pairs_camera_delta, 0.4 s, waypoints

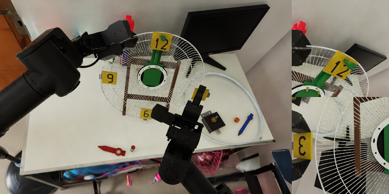R 214 -12 798, 41 -49 76, 16 -78 -60, 54. L -46 -206 707, 46 -37 81, 34 91 22, 3. Camera 893, 14 -46 -87

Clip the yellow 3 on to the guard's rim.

R: position x=-2 y=-7 z=+1 rotation rx=-0.5 ry=+1.0 rz=-0.2 grip=-40 | L: position x=-1 y=+3 z=+3 rotation rx=-0.8 ry=-0.2 rz=+0.1 grip=-3
